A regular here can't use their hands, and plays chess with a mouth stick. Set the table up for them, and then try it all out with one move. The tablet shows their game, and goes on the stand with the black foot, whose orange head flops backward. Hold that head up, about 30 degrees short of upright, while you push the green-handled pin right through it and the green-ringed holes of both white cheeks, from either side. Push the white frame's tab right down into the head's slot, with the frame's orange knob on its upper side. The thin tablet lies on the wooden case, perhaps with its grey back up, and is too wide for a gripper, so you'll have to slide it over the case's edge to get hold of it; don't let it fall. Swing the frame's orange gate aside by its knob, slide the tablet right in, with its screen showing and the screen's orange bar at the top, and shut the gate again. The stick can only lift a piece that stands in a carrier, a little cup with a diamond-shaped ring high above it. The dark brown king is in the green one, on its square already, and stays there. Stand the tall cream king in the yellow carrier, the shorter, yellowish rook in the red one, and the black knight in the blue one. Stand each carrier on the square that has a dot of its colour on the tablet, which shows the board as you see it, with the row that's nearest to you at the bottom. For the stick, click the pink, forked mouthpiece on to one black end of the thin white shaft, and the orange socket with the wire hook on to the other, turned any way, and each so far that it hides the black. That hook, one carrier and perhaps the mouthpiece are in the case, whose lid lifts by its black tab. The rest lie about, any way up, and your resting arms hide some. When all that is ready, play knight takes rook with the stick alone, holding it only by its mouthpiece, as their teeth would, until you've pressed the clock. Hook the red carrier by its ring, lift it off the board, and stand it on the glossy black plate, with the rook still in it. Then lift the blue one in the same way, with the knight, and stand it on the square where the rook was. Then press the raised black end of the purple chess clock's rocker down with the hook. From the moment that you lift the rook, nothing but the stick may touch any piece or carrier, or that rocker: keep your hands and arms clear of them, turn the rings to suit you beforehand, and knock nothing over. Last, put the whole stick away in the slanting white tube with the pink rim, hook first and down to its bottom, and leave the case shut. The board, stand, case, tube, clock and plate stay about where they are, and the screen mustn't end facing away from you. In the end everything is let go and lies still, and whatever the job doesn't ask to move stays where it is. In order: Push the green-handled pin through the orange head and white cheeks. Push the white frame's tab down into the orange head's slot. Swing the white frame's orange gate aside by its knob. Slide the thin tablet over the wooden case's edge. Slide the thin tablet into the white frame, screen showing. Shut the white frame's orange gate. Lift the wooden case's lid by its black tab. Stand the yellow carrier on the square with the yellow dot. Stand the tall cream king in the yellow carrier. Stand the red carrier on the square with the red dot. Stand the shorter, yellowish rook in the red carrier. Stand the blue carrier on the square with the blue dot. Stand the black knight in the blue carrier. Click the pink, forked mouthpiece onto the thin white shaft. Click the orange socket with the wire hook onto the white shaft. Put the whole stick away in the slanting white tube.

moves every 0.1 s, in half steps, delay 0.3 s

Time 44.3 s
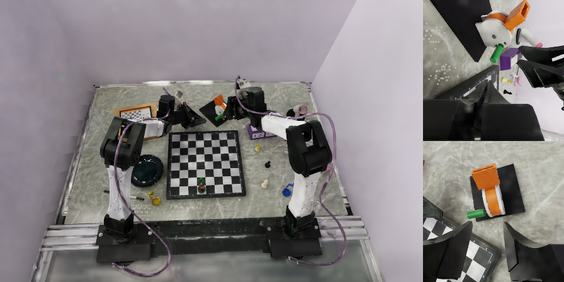C559 R521714423449548572585517550051 L493721414574541553549413499000

R503524510514488492500 L499508498
R505528509506492494500 L499508498
R506530506503496496500 L499508498
R507532505 L499508498
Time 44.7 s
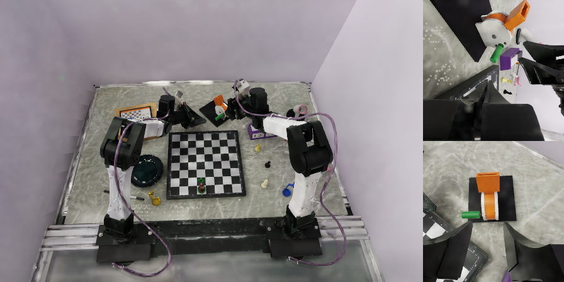C559 R522713424444542571579502561051 L493721414574541553549413499000

R507532505 L499506498
R505526502 L500504500
R503512501 L500502500
hold
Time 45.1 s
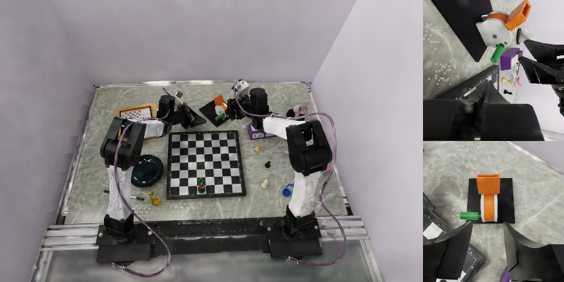C559 R522714425443541571578500563051 L493722414574542553549413499000

R498492501
R498494501
R498496501
R500496500
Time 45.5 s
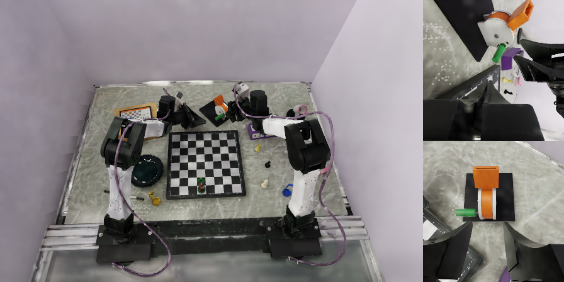C559 R523717425443542570577500563051 L493722413574542553550413500000

R500496500
R500496500
R500496500
R500496500
hold
R483502511500498500500
R469508519498496501500
R463510528498494501500
R468510525
R467514518
R470512512
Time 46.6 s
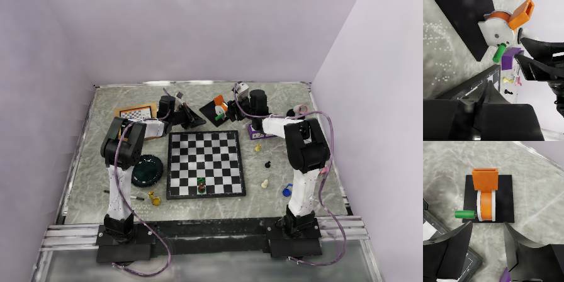C559 R522717427442541571577499563051 L493723413574542553550413500000

R470510516
R476510511
R479510512
R479510512
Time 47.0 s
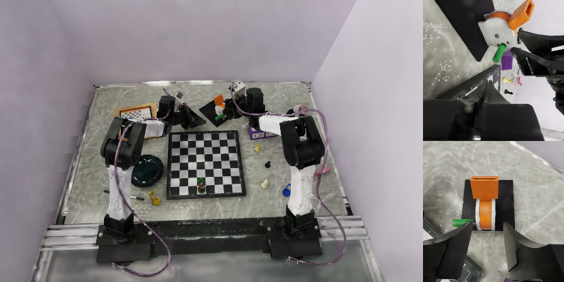C559 R519718430441541570576499564051 L493723413574542553550413500000

R476510515
R475512516
R479510512
R484508509
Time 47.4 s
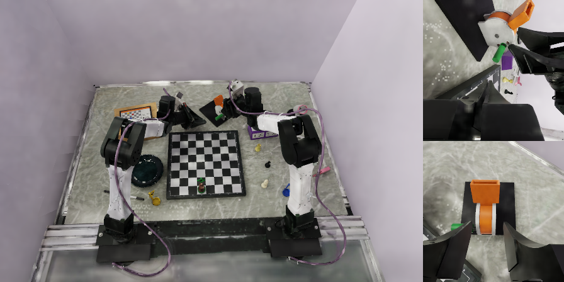C559 R518719431441541570576499565051 L493723413574542553550413500000

R489506504
R490504503
R490504503
R490504503
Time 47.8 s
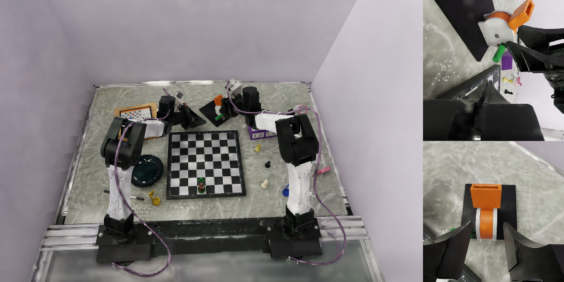C559 R516720432440541569575499566051 L493723413574542553550413500000

R490504503
R494506501498502501460
R498504501498502501460
R503504501498502501460
R502502499498500501468
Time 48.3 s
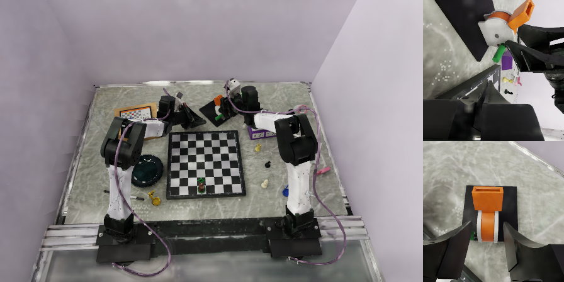C559 R515720433440541569575499566047 L493723413574542553550413500000

R502502499498500501468
R502502499498500501468
hold
hold
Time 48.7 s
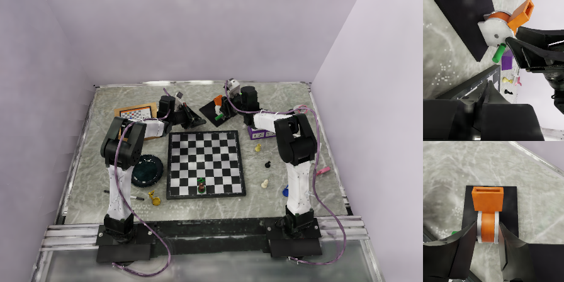C559 R515721433441541569576499565033 L493722414574542553550413500000

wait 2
R496500497498504501490
R490498494498506501490
R486498492498510501490
R480498488498512501490
R482498487498510501490
R480500484498510501490
R480502484500510500490
R481502483500508500490
R484502484
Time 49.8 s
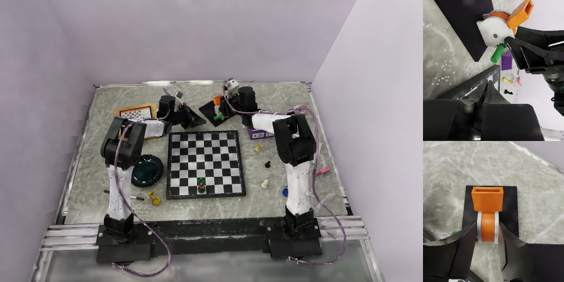C559 R514721433444542572579500562033 L493722414574542553550413500000

R489502483
R489502483
R489502483
R489502483
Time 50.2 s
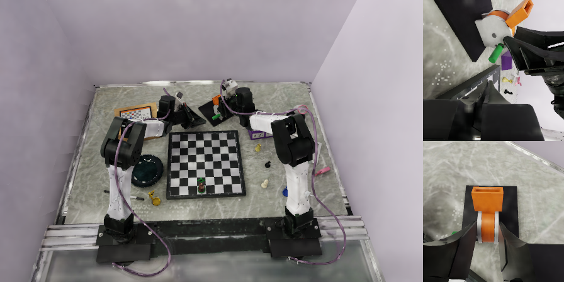C559 R512721433447542574581500558033 L493722414574542553550413500000

R490502483
R491502484
R492502486
R495502487
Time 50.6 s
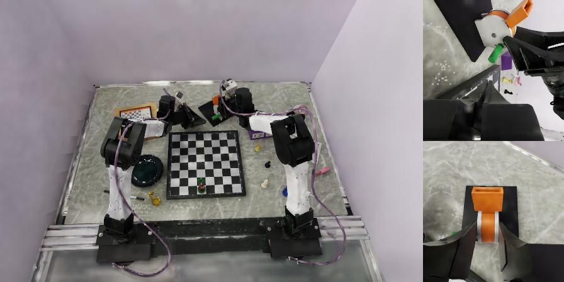C559 R512721433448541575582500557033 L493722414574542553550413500000

R495504487496494497490
R496504489496494497490
R496504489497494499490
R494504490497494499490
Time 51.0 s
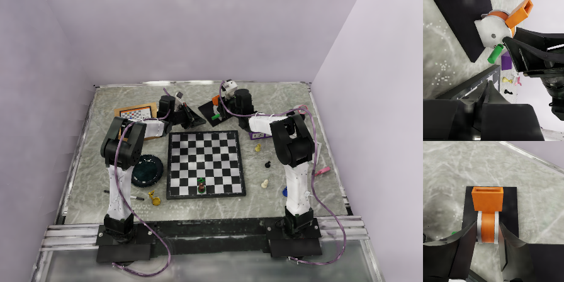C559 R512721433449540576583500556033 L493722414574542553550413500000

R495504491497494499490
R496502493
R497502495
R497502495
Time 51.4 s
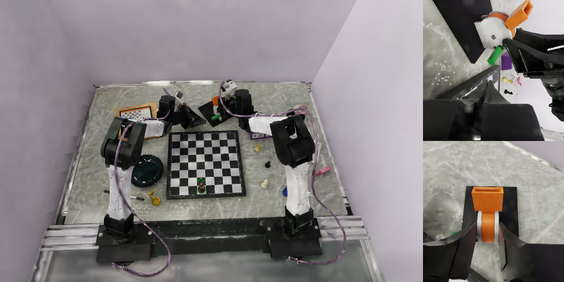C559 R512721432449540576583500556033 L493722414574542553550413500000

R497502495
R495502496
R496502497
R497502499
R497502499
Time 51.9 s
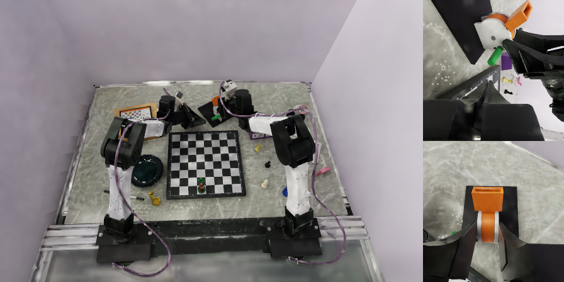C559 R512721432448541575582500557033 L493722414574542553550413500000

hold
hold
hold
hold
hold
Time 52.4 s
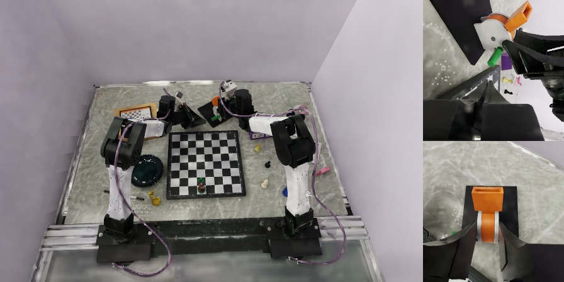C559 R512721431448541575582500558033 L493722414574542553550413500000

L516508507
L527516515
L527516515
L532522512
L527518512497498502500
L526512518
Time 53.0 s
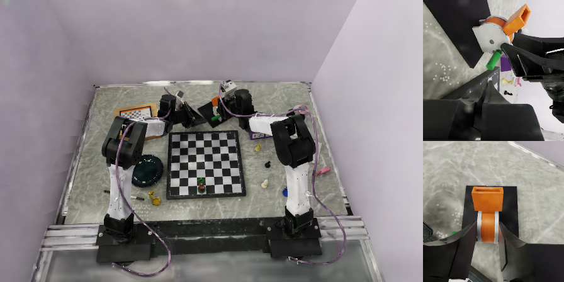C559 R511721431447541574581500558033 L494723415574541553549413499000

L518510515497494502500
L513512511495494503500
L512512509495492503500
L510512510495494503500
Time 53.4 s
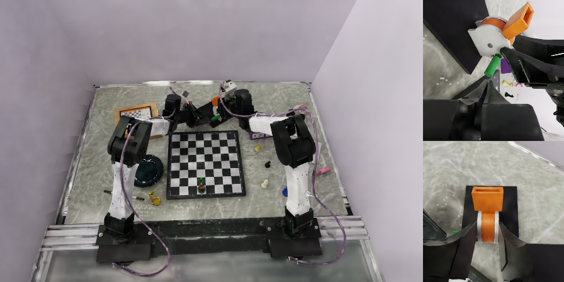C559 R511721431447541574581500558033 L499724417576541551549413497000

L512514509494494501500
L512514509494494501500
L512514509494494501500
L512512509495494503500
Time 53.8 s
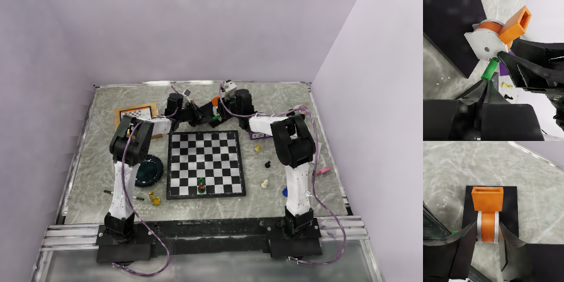C559 R511721431447541574581500558033 L500724418575541551549413496000

L510512506495494503500
L508514502495494503500
L503516501493494504500
L500518500493492504500
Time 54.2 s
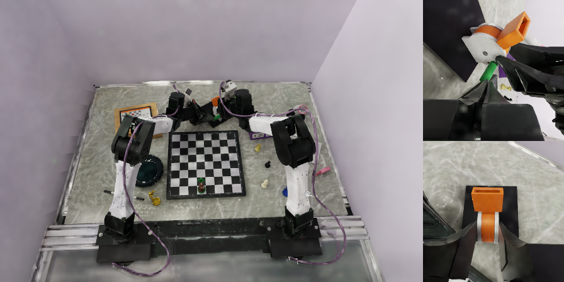C559 R511721431447541574581500558033 L502724419576541551549413497000

L500516500495494503500
L501516502495494503500
L502516499495494503500
L502516499495496503500
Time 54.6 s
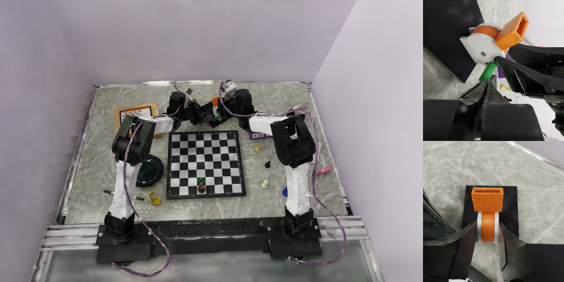C559 R511721431447541574581500558033 L503724420576541551549413497000

L501516497497496502500
L499514498
L499514498
L499514498
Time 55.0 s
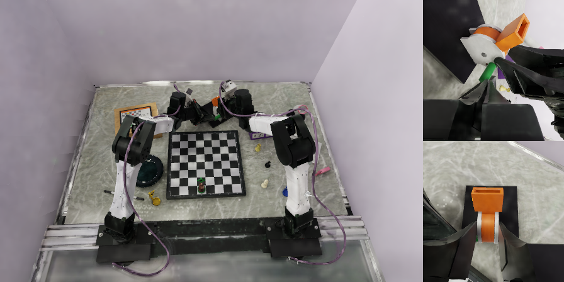C559 R511721431447541574581500558033 L503724420575541552549413498000

L501514497
L501514497
L499514498
L499514498
L499514498
L487510493
L478508489
L472506486
L469506485
R500500500500500500520 L466502484
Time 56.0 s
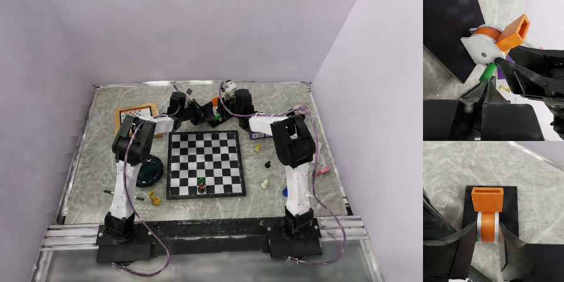C559 R511721431447541574581500558033 L503724420575541552549413499000

R500500500500500500520 L471476489
R500500500500500500519 L474462489508502498500
R510496510505508497500 L472454490510504497500
R513494511505508497500 L471442493511504496500
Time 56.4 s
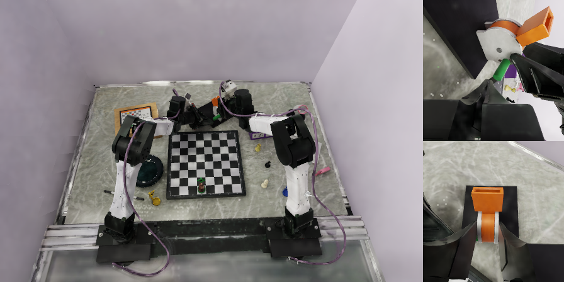C559 R511721431447541574581500558033 L501729417572546552551414504000

R513494511504508495500 L476430502515504494500
R513494511505508497500 L476424506517504493500
R513494511505508497500 L480424509516504491500
R513494511505508497500 L480430509516504491500
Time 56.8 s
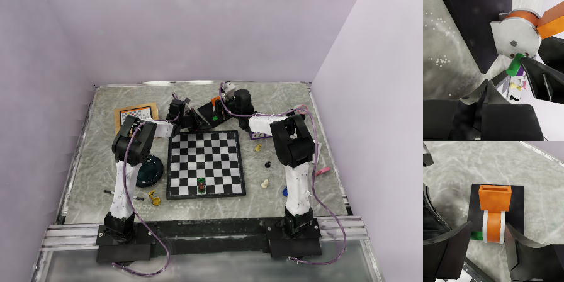C559 R510721430444542571579503561052 L500734414571549550553416507000

R512494509503508498500 L482434508514504492500
R512494509503506498500 L482434508514504492500
R509494509 L484434509514504492500
R508494507 L493446504512506493500
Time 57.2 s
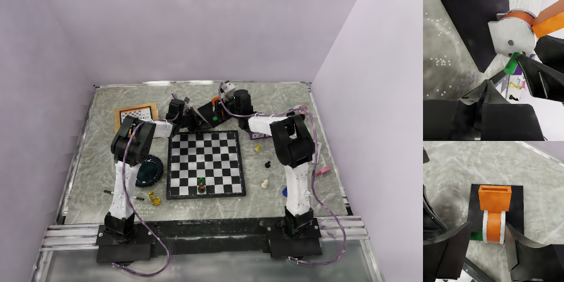C559 R510721430444542572580502561052 L499732414571549550553416507000

R506494506 L503468496509506495500
R506494506 L508494493503506498500
R505494504 L506508494
R505494504 L505510497
